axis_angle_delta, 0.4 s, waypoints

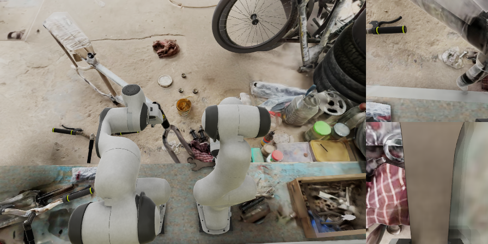R 218 -201 164, -2 37 -93, -100 -5 0, 25. L 324 181 453, -2 -2 -100, 4 -100 2, 78. Camera -175 16 1390, 48 -3 -88, -3 -100 2

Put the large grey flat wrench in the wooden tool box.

right position: 0.0 -0.2 0.4; rotation: -0.77 0.16 -0.61 0.2; gripper: 0.0
